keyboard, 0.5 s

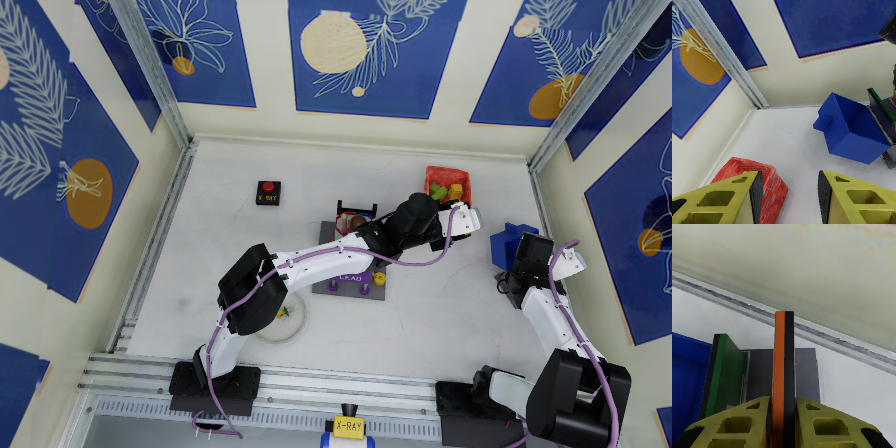R 536 824 365, 72 60 34, 37 7 -93, 10. L 299 678 435, 88 24 42, 30 42 -86, 29. Camera 946, 2 85 52, 100 -2 0

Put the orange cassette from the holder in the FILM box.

R> f13 w4 k2 j1 x10 L> x1
